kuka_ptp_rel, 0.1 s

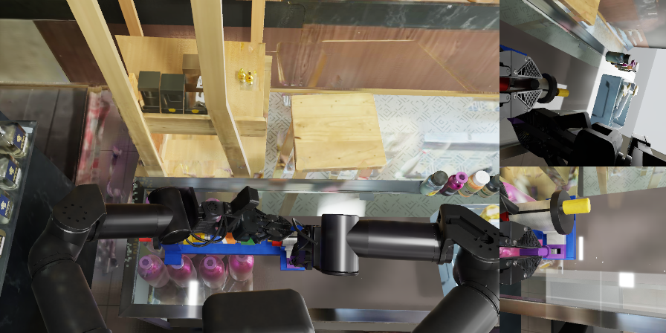R joints -84 -49 104 -131 127 -68 -16, 303 -135 110, -1 17 -98, -100 -1 1, 10. L joints 98 147 56 -97 78 -5 -13, 372 -106 141, 2 -86 -51, -96 -15 22, 15. Camera 52 12 1342, 39 -1 -92, 2 -100 2

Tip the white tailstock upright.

R: PTP_REL {A1 0.09, A2 -0.02, A3 0.11, A4 0.06, A5 0.02, A6 0.09, A7 0.05}
R: GRIP(0.0)
L: GRIP(0.0)
